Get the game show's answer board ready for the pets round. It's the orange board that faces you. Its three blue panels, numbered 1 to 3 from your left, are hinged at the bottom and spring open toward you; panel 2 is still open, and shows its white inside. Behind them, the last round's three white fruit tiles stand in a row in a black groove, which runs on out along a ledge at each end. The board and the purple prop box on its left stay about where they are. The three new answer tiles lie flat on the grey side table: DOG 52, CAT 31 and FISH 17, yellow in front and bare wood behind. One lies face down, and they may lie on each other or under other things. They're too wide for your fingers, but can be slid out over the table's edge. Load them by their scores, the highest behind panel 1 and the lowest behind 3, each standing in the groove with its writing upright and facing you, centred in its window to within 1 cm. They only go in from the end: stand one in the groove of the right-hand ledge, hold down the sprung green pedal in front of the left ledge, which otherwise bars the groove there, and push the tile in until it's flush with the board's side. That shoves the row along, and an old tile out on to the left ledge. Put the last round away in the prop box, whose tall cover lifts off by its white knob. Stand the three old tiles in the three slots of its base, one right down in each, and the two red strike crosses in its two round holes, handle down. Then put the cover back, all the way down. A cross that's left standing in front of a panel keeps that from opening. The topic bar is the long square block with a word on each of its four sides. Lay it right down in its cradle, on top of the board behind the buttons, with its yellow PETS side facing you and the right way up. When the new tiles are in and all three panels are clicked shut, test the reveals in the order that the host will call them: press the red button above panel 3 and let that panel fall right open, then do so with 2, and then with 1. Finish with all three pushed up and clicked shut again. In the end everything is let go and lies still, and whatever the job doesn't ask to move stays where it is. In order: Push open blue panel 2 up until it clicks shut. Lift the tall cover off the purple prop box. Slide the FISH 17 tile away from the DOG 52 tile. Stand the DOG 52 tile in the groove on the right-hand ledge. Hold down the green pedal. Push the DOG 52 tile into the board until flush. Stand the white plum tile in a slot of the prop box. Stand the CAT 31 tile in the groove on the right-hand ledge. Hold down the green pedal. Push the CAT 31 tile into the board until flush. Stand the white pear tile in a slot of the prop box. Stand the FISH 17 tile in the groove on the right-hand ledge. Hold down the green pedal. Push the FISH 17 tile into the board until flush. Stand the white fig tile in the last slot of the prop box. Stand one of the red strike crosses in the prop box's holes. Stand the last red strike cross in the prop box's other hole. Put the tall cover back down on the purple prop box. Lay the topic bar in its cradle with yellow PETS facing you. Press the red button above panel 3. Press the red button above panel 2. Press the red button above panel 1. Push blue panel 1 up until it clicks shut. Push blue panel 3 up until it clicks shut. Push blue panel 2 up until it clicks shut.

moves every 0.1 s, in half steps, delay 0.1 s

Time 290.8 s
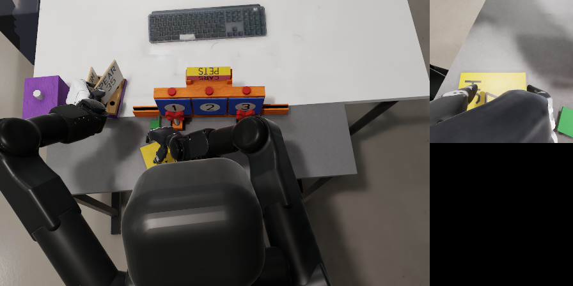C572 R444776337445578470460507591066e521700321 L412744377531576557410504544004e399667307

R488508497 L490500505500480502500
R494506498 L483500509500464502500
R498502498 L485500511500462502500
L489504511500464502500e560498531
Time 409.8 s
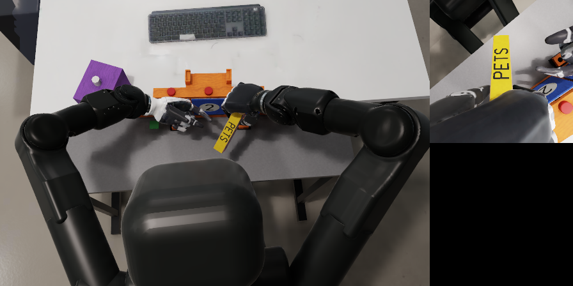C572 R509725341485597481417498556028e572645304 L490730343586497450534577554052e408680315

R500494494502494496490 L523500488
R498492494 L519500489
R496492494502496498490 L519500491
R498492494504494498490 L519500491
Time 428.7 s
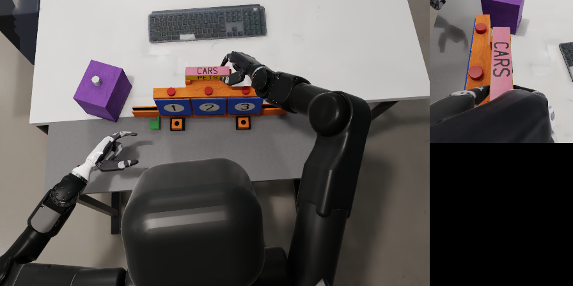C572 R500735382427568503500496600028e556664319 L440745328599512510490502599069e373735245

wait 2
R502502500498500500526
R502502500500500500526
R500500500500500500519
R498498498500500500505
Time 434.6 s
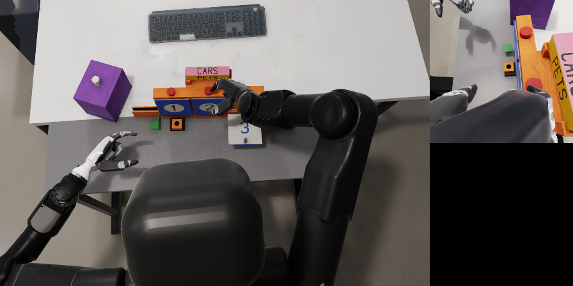C572 R493734360432573494500508600067e554654316 L440745328599512510490502599069e373735245

R486510501
R492504503
R498506504
R502510504
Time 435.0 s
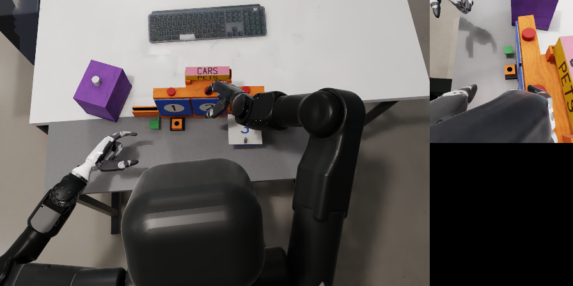C572 R490737360432573494500508600067e550655317 L440745328599512510490502599069e373735245

R502514504
R502512504
R502506504
R504502504
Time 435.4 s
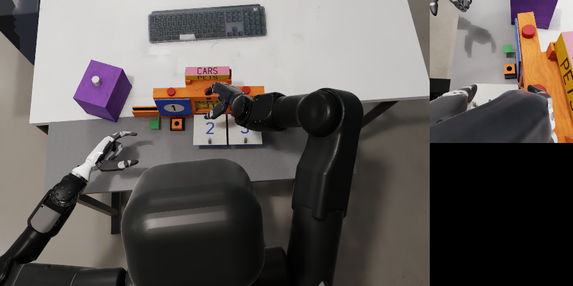C572 R490739360432573494500508600067e550656317 L440745328599512510490502599069e373735245

R502502504
R502502504
R504502504
R504504504
R502502504
R502502504
R504502504
R504502504
R504502504
R502502504
R502502504
R498472504
R496440504
R465442505502504500500
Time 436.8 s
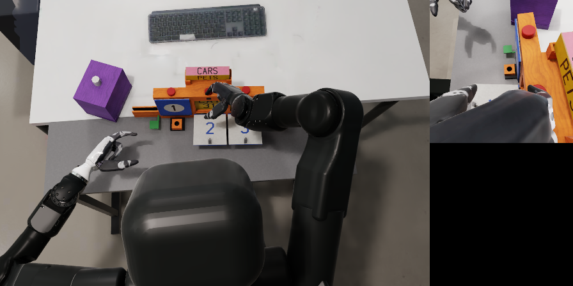C572 R490737359433574493500510600067e548655317 L440745328599512510490502599069e373735245

R435460505
R420478502
R416490497502500500500
R420496500e418496496
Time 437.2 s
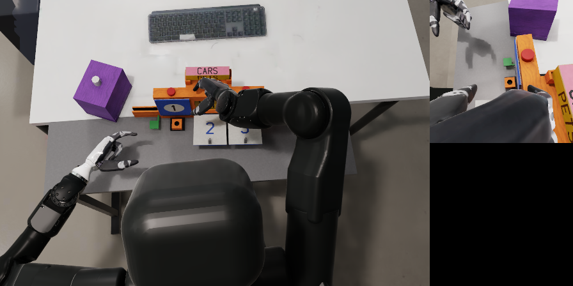C572 R478732360431573496504509600067e540653316 L440745328599512510490502599070e373735245

R428500498502502500500e422496492
R444496500
R460504501
R472512502
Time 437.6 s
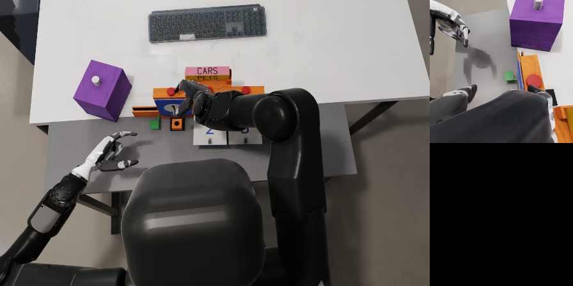C572 R466734359432573496504509600067e529654316 L440745328599512510490502599070e373735245

R478514504
R484516503e472508498
R488510501502502502500e476504496
R494508502
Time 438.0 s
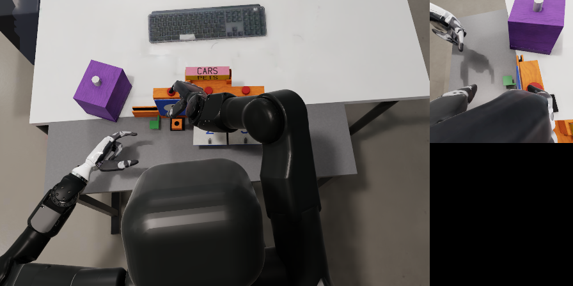C572 R463737360431572497504509600067e525656316 L440745328599512510490502599070e373735245

R498508502
R500510502
R502514502
R502512500
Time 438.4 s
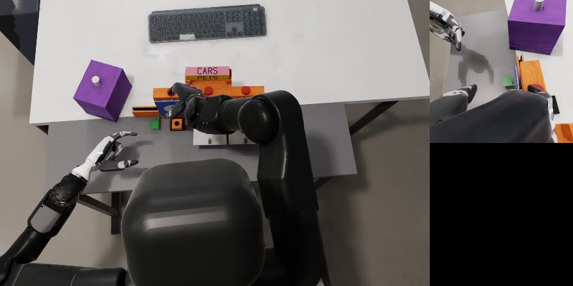C572 R463738360431572498505508600067e523657316 L440745328599512510490502599070e373735245

R502506500
R502504500
R502504500
R502504500
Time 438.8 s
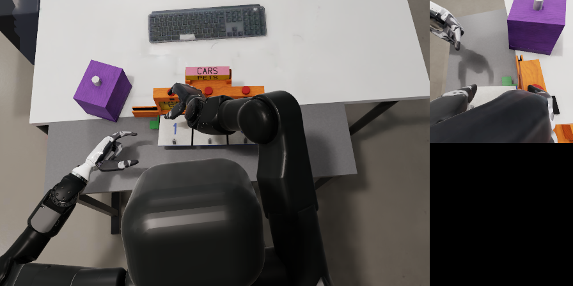C572 R463739360430572498505508600067e523657316 L440745328599512510490502599070e373735245

R502504500
R502504500
R502504500
R502504500
R502504500
R502504500
R502504500
R502504500
R502504500
R504484498 L513526491500500506500
R506462496 L526552482499500512500
R508444499 L532566476497500512500
R527460482502500504500 L536568471497502510500
R551482470505500510500 L534566471497502512500
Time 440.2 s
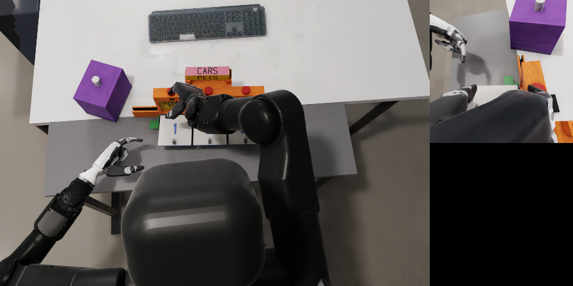C572 R464735359431572497504508600067e525654315 L444753325597520510490501599070e375738243

R563498459503502512500 L535566469497500512500
R569516463501504510500 L535564485497500510500
R567526467501502510500e581530518 L538564497495500508500
R567534467501502510500e587544521 L537562509497500510500
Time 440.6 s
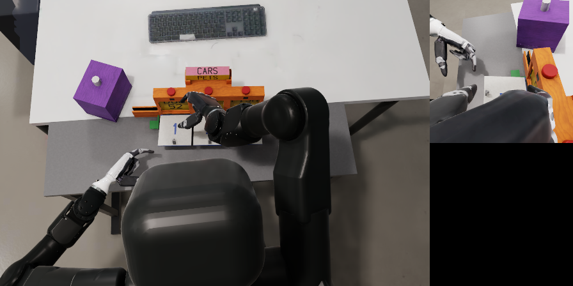C572 R474736351426568499503504600067e535653316 L450765320595529509491501600070e379743242

R548524482497506508500 L525538508500500506500
R544524479497504508500 L520510526
R546524476503502508500 L519498542
R559536463501502510500e581560510 L524494552
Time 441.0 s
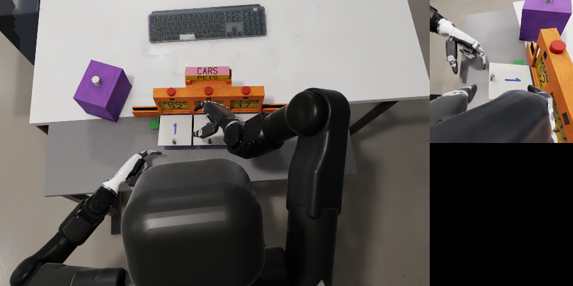C572 R483741347423564500503503600067e547660319 L454772323594532509490502599070e383747244

R546528478498504506500e572550506 L519494534
R546528478496506506500 L512474523
R550524472501504508500 L507454519
R557532458501504510500e583564491 L506434523
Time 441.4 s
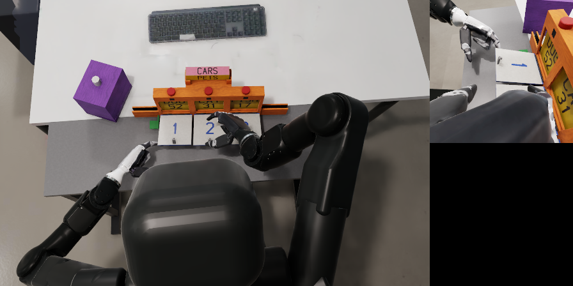C572 R492746341420560501503501600067e558669320 L456770329594533509489503599070e384748250

R546526476498506506500e571552490 L503452516e482474531
R546526474498506506500 L502456524e483472537
R549520468501504508500 L499456534
R560528455499504508500 L501444544
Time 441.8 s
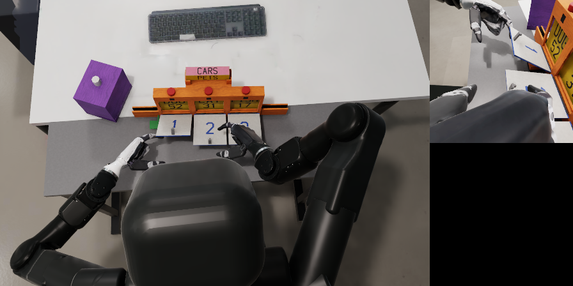C572 R500751334417555502503500600067e572680318 L456761333594532509490503599070e382744256

R546522472498506504500e570548471 L502460528
R546524474498506504500e577554462 L503464534e488468545
R553522470503504510500 L503466544e490462555
R567532459501504508500 L499458560
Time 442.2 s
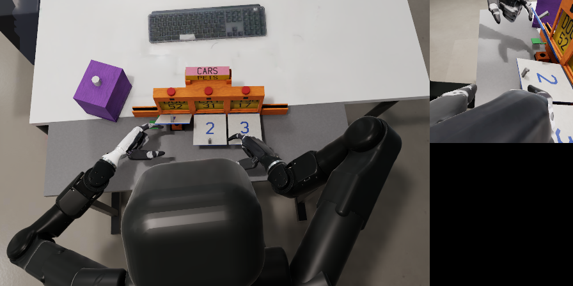C572 R508755327414551504503498600067e583689313 L457755339594532508491504599070e381740263

R550526472498506504500 L499468542
R550528482498506504500e567538445 L501478534
R555530486501504508500e576546430 L503486532e497470538
R576546484501508508500 L503486540e499464544
